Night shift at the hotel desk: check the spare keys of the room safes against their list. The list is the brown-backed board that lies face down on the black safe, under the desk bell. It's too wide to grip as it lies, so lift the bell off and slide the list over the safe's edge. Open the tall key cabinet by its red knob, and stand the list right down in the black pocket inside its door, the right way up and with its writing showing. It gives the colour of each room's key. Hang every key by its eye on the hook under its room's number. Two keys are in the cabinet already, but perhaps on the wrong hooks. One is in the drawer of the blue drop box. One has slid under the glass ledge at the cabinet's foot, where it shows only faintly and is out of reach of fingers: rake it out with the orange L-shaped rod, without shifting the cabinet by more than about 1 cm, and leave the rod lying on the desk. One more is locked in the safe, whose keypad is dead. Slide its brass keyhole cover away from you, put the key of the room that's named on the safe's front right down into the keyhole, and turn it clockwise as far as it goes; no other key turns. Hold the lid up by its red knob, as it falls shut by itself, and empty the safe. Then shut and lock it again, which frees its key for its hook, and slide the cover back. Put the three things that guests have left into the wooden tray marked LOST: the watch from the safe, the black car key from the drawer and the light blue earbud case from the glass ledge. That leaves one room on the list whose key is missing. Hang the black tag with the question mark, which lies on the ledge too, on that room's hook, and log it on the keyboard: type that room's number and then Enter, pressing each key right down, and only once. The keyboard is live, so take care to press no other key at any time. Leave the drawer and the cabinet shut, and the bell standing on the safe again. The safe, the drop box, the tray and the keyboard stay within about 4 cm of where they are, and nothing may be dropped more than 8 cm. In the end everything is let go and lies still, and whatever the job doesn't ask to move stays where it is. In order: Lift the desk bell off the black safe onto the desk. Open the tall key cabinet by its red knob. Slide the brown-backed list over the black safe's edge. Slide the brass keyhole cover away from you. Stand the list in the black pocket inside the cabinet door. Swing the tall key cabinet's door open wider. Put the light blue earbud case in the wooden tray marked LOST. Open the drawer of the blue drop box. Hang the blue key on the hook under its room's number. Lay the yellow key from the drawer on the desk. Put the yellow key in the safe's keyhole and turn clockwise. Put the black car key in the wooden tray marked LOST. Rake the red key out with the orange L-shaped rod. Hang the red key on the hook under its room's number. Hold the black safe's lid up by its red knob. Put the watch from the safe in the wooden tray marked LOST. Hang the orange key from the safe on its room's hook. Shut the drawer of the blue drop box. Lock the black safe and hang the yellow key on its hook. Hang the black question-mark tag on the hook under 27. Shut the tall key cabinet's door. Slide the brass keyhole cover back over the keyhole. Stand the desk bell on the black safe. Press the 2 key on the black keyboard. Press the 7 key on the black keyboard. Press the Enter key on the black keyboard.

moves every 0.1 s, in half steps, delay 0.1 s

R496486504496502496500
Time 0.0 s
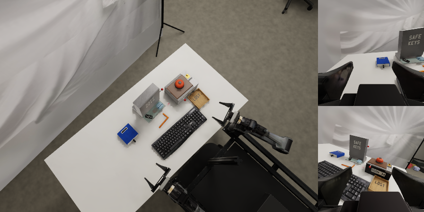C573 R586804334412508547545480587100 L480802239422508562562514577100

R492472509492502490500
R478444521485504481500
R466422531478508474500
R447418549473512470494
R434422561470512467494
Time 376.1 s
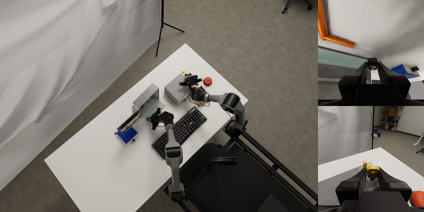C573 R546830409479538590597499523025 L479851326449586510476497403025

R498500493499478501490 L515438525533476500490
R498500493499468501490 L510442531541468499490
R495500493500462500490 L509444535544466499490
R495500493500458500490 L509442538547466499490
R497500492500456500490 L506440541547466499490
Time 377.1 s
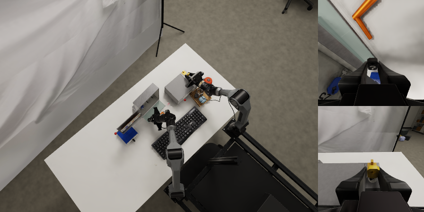C573 R545830408438539568574500568025 L480847327448584515524531408025

R497500489501456499490 L509436543549468496490
R498500490500454500490 L509436543549470496490
R499500489500454500490 L509434546549470496490
R499500489499454499490 L511434545551470495490
R499500489499456499490 L511434545551470495490
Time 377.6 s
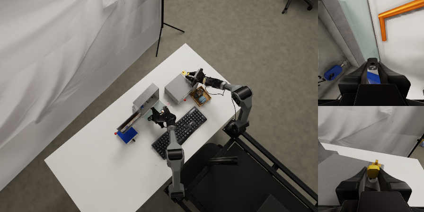C573 R545830407420539545549500587025 L479845330447582519548548426025

R501498490500456500490 L512434546551470495490
R501498490500458500490 L512434546549470493490
R500498492499472501490 L513434545551470492490
R501498493499488501490 L513432545552470490490
R500498494499502501490 L512430546552470490490
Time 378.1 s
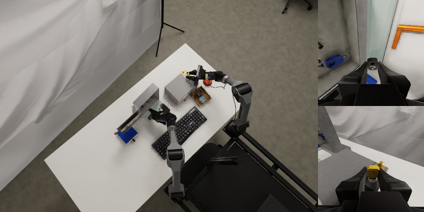C573 R544830407411539523525499597025 L479843332445580524566559454025

R501498496499510501490 L513430545552472490490
R501498496499510501490 L513430545552472490490
R500498494499506501490 L515430543552472490490
R500498494 L515430543550472489490
R500498494 L516430542550472489490
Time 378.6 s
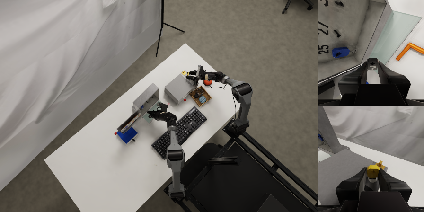C573 R544830407411539525527500596025 L479841334445578529579560487025

R500498494 L516430542550472489490
R500500494 L516428545552472488490
R500500494 L516428545550474486490
R500500494 L516428542550474486490
R500500497 L518426543552474485490
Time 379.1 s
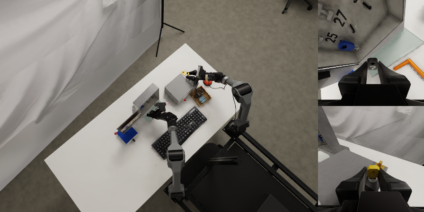C573 R544830407412539526528500596025 L479840336444576533583552520025

R500500497 L516424545553474486490
L518426543552474485490
L519426542552474485490
L519426542552474485490
L519426542552474485490
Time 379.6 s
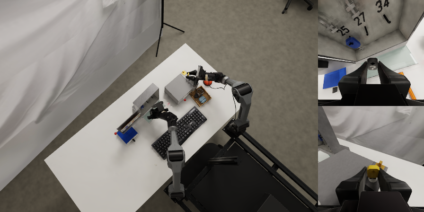C573 R544830407412539526528499596025 L480837339444574538579534550025

L517426540550476483490
L519424539552476482490
L515428540547480484490
L509430541543484488490
L502438540532492494490
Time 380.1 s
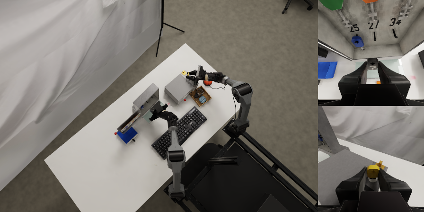C573 R545830407412539527529500596025 L480835341445572542569511572025

L498440538525498499490
L495444538520502502490
L492446536519504503490
L496446534519504503490
L499446534517506502490
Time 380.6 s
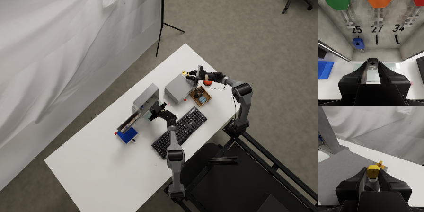C573 R545830407412539527529500596025 L478835343445571544566505575025

L499446537516506503490
L500446535517506505490
L506444532516504503490
L508444529516504503490
L508442529516506503490
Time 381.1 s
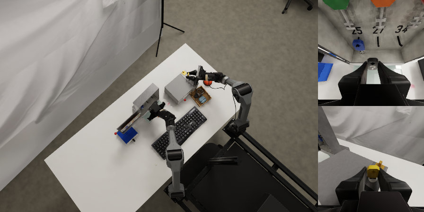C573 R545830407412539527529500596025 L477836344445571544566505575025

L508442529516504503490
L508442529516504503490
L508450524514504502490
L506462514510504504490
L506476511506504503490
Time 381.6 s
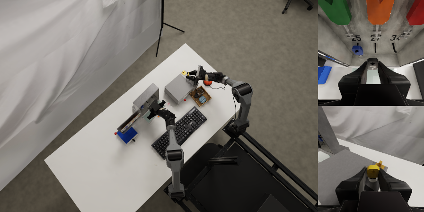C573 R545830407412539527529500596025 L477832346445569547566502575025

L505488507
L503496503
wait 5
L497504503
L495504506
L493504507
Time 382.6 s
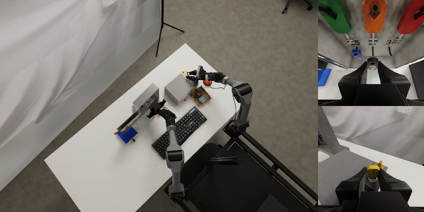C573 R545830407412539527529500596025 L477829348445567550567500574025

L490510508
L490516505
L492518500
L493516499
L493514499
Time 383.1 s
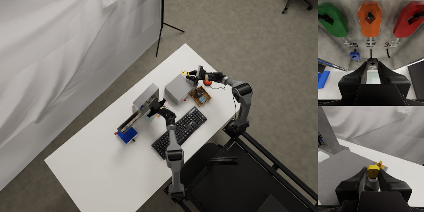C573 R545830407412539527529500596025 L477828349445566551568500573025

L493512499
L493512499
L492512500
L490508505
L490504505
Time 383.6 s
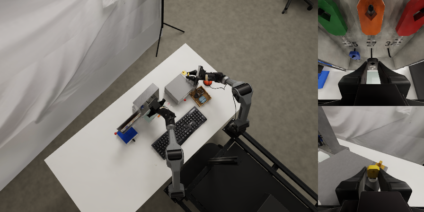C573 R545830407412539527529500596025 L476830350445567550568501574025

L492502506
L492502506
L492504506
L490504505
L489504506
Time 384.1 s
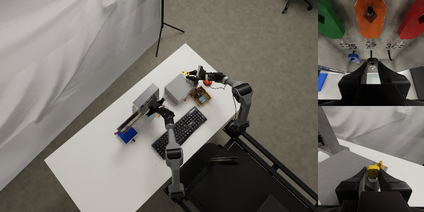C573 R545830407412539527529500596025 L475830351445567550568500573025

L489506506
L489506506
L493504505
L496502502
hold
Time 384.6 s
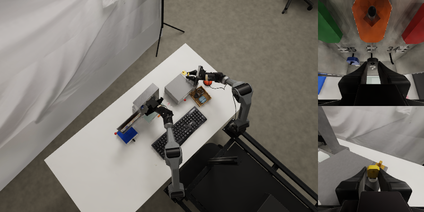C573 R545830407412539526529500596025 L473831353445567550568500573025

hold
hold
L496504499
L492504500
L490504502
L487504502
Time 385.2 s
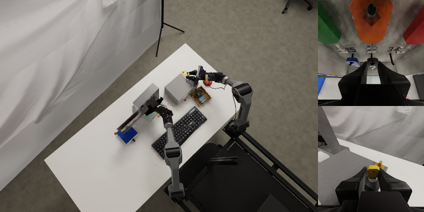C573 R545830407412539526529500596025 L472831353445567550568500573025

L490504502
L494502500
L496502499
hold
L497500500500500500514
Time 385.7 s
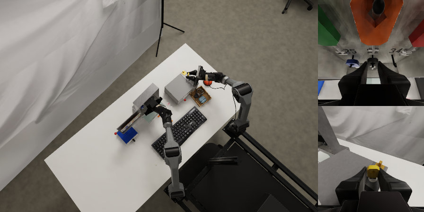C573 R545830407412539526529500596025 L471832353445567550568501574025

L497500500501500501512
L497500500501500501507
hold
hold
hold
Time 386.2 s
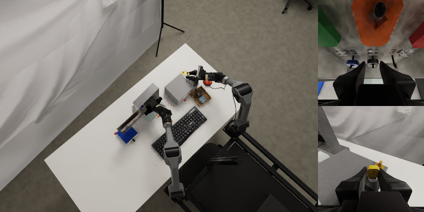C573 R545830407412539526529500596025 L471832354445567550568500573036

hold
hold
R500494500
R501490499
R501484499 L515496487
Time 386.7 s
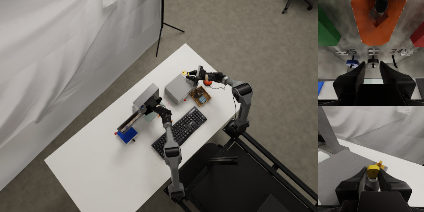C573 R545830407412539526529500596025 L471832353445567550568501573036

R500476500 L529494475
R500466497 L535492459494508500500
R499460499 L543486455492520500500
R498456496 L538488456490534502500
R498454493499504501490 L531492457487544505500
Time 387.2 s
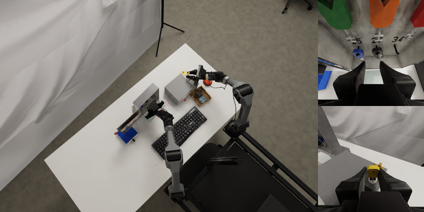C573 R545827407412539527529500596025 L475832346447569550571504570036

R494448471499510501490 L525496455487548505500
R489448450499518499490 L517498451489548506500
R480462444498520493490 L513494453493542507500
R475472450497522489490 L514492458496536507500
R474476455495522485490 L512490463499534507500
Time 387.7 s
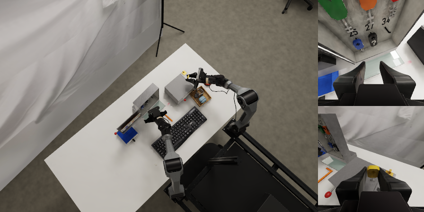C573 R541816394413540528530500595025 L479832335462572559589512543036

R485486478497518489490 L510490477500522506500
R479494481497518489490 L507488477502522507505
R468502476497518486490 L504488471505522510505
R456502462495520485490 L504486466505528513500
R468500479497518489490 L502488474503520508500
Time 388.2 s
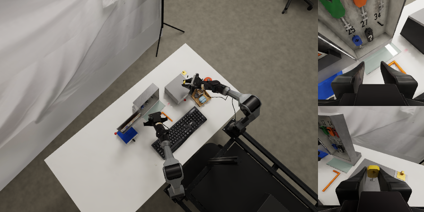C573 R534814382418548531536502593025 L480831328470570564595516526040

R465500485501518490490 L497484476503522514500
R454500485501520490490 L496482472508520515500
R442502477501520490490 L494480468509522517500
R456500489500520494490 L495484476508516515500
R456508495501520493490 L489480479508516518500
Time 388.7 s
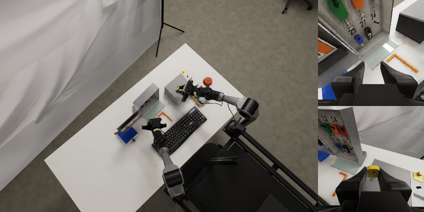C573 R524815371423554533540502591025 L479829322474566570596524513040

R449512494504524493490 L482478475508516524500
R436514487504526493490 L479474470511516526500
R455510497503524497490 L482480478509510519500
R453512498504526498490 L478476480511506521500
R446514497506528500490 L471474479511506524500
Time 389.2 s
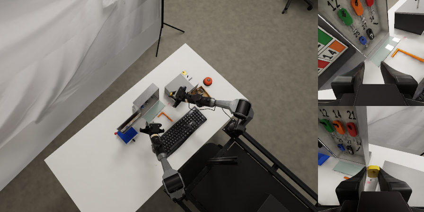C573 R512819364427557538547501589025 L476826316473560576593537503040

R434514492508530500490 L463470472510506528500
R453508498508524500490 L471476482508504521500
R455508499509526502490 L471474482507502522505
R448512498507532507490 L464472478507500525505
R437516494506536508490 L456470474507500531500
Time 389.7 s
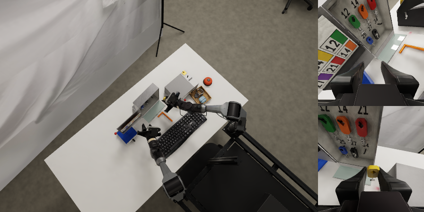C573 R500823357431556546555499583025 L470822311468552579586551501043

R455510497507528507490 L465476482507498522500
R453510501509528508490 L456472477506496527500
R448514504508532512490 L443466467506494535500
R458510510506530511490 L450468471504494531500
R477508522506522505490 L446466467503492532500
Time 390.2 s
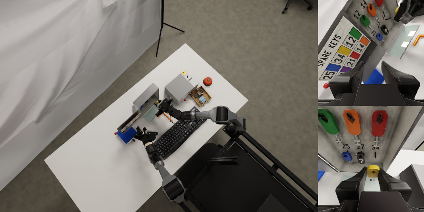C573 R487828352435551556566500575025 L461818305458542580573568503044

R487504535506516503490 L439464463503490535500
R496498543504516501490 L448470469503492530500
R501498544504516501490 L444468463501488531500
R503498541504514501490 L441466457499486534500
R505496537504512501490 L450470463497488530500
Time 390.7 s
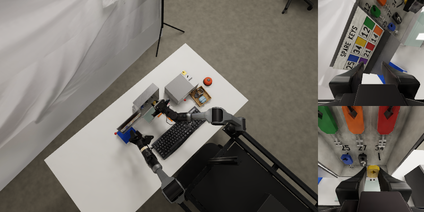C573 R483831354436550559568501573025 L450812299446532578557582505044

R506494529504512501490 L446468459496486531500
R504492525504512501490 L446468456496484531500
R504492522504510501490 L451472458496484529500
R504492522506510500490 L453474465497486524500
R505492521504510501490 L455478472495486520500
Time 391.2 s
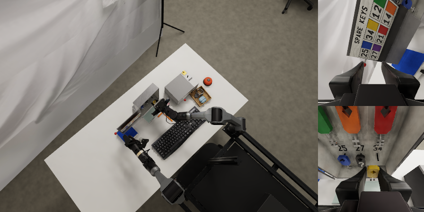C573 R483831355437550559569501573025 L440807291435523572538592505044

R507492520504510501490 L458482478497488519500
R506496517503508500490 L461484483497490516500
R505498510 L468486490501492511500
R502500504 L475490501502494507500
L478494507502496504500
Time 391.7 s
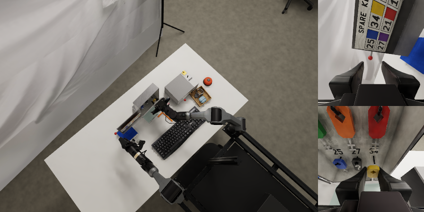C573 R484830358439548563572500570025 L434805287429518568528596503044

L478496510
L478496512
L478496512
L479496511
L485496508
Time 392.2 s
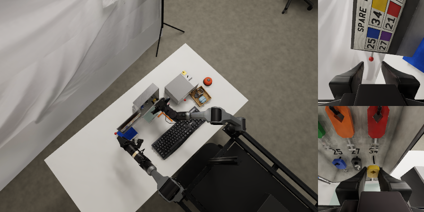C573 R484830358439548563572500569025 L431805289428517568527596504044

L489496503
L492496500
L492498500
L492498500
L492496500
L494496500
L494498500
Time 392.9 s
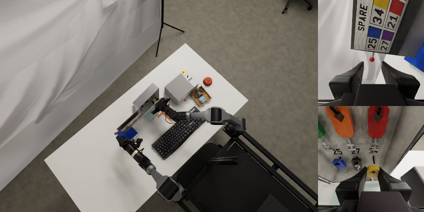C573 R484830358439548563572500569025 L430805289428517567526596504044

hold
hold
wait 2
R499502504
R496504510
R496506513
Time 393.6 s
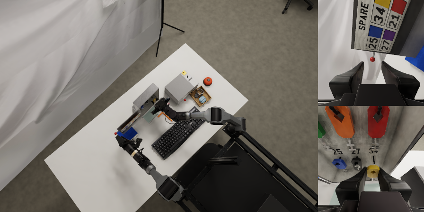C573 R484830358439548563572500569025 L429805290428516567526596505044

R495504514
R496504510
R496502504
R496502502
R496502499
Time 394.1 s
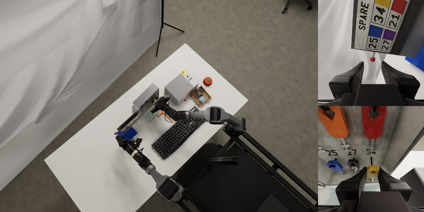C573 R484831360440548564573499569025 L429805289428516567526596505044

R496502499
hold
R494500503
R493500505
R493500505
R493502505
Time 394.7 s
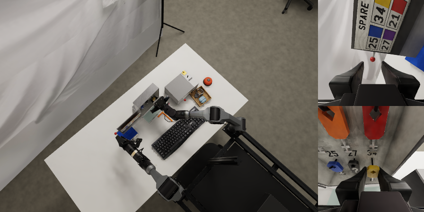C573 R483831361439548563572499569025 L429805289428516567526596505044

R495504506
R493504507
R492504509
R490504508
R490504508
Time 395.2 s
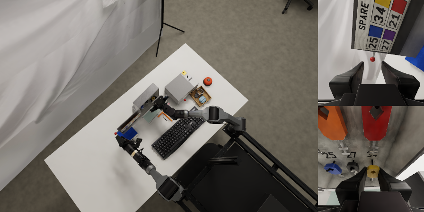C573 R481832362439548563572499569025 L429805289428516567526596505044

R490502508
R495502506
hold
hold
hold
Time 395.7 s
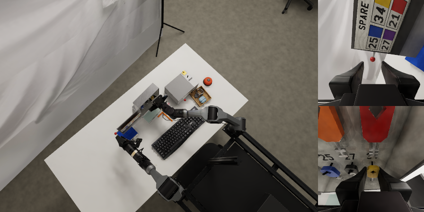C573 R480832364439548563572499569025 L429805289428516567526596505044

hold
R496500502500500500507 L490502508500500500495
R492502506 L480506517500498500495
R493502507 L470508524501498499495
R496502504 L464510527
R499502504 L470508524
L477506520
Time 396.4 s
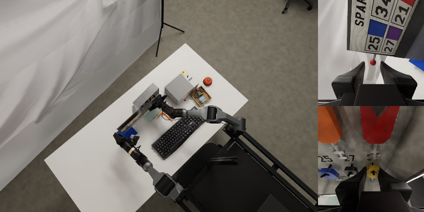C573 R479833364439548563572499569026 L424806293427516566526596505038

R499500501500500500514 L488504510
R500500500500500500510 L495502506
L497502503
hold
hold
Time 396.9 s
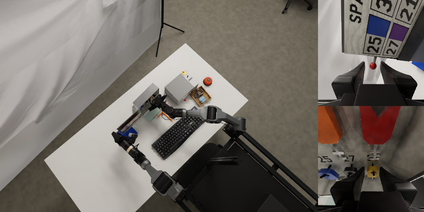C573 R478833365439548563572499569036 L422807296427516566526596505038

hold
R514498488 L499502501499500499495
R526498475 L499502501499500499495
R545488460 L500500500500500500493
R554474446 L500500500500500500493
R540472458 L500500500500500500493
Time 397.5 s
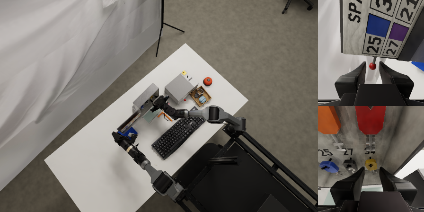C573 R484833361440550563572500569036 L422807296427517566527596505030

R540456468 L500500500500500500493
R545444474 L500500500500500500493
R553436475 L500500500500500500493
R560452503502506491495 L500500500500500500493
R568474532499510483495 L500500500500500500493
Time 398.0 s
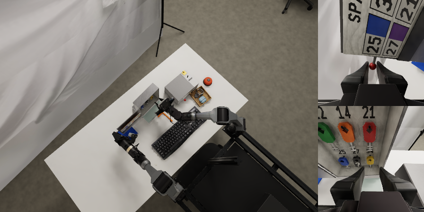C573 R492823354439549562572501570034 L422807296427517566527596505018

R564492542499512480500 L500500500500500500493
R565506559496514478493 L500500500500500500495
R565514565495514476495 L500500500500500500495
R567518569494512473500 L500500500500500500507
R549514547496510480500
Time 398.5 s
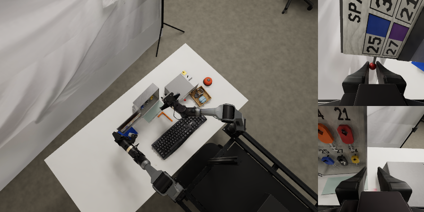C573 R503821364449557564576493565026 L422807296427517566527596505017

R549514547495508482495
R553514551492508482495
R561512564489510479493
R546508545492508485495
R542504546491506486493
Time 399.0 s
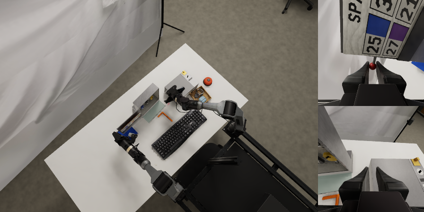C573 R513825375462567564578486561018 L422807296427517566527596505017

R544502553488506486493
R550502564485504484495
R540502548490504488500
R538504548488502489495
R537506555485502492495
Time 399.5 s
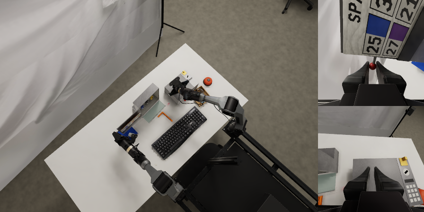C573 R522826387471575559579484559007 L422807296427517566527596505017

R537504566483500492500
R531506550485500492505
R528506550487498494500
R527502557486496498500
R529500569484494499496
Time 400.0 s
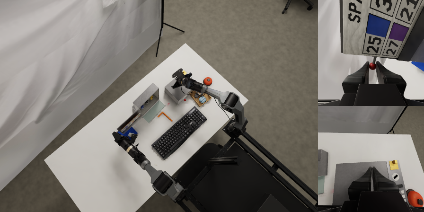C573 R528826400473582551579488561001 L422807296427517566527596505017

R524500551487496499500
R522498550490492502500
R520494556489490506500
R520488567490486508500
R517506561492490509506
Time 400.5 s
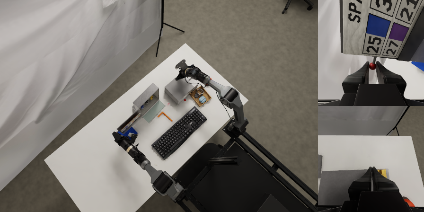C573 R533825412469585544576495564000 L422807296427517566527596505017

R508528548495492506500
R498548523497494503500
R491554510
R498534493
R509520481
